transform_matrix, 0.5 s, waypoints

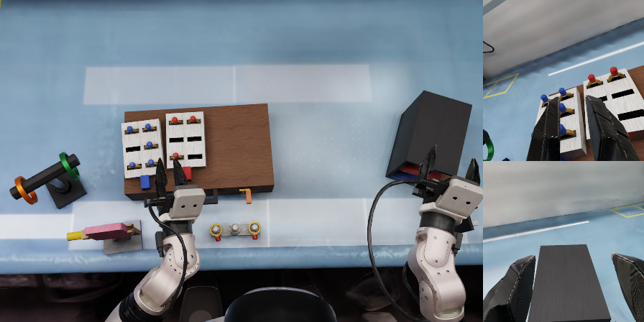R 302 -314 215, 93 -37 -9, -37 -93 1, 60. L 308 162 154, 97 19 -14, 13 -92 -38, 20. Camera 98 33 940, 27 0 -96, 0 -100 0
right matrix: 0.086 -0.367 0.926 0.302 -0.024 -0.930 -0.367 -0.314 0.996 0.009 -0.089 0.215; gripper: 0.060
left matrix: 0.206 0.126 0.970 0.308 -0.352 -0.916 0.194 0.162 0.913 -0.382 -0.144 0.154; gripper: 0.020

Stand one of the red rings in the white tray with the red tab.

right matrix: 0.086 -0.368 0.926 0.302 -0.024 -0.930 -0.367 -0.314 0.996 0.010 -0.089 0.215
left matrix: -0.037 -0.271 0.962 0.297 -0.714 -0.666 -0.215 0.108 0.699 -0.695 -0.169 0.164
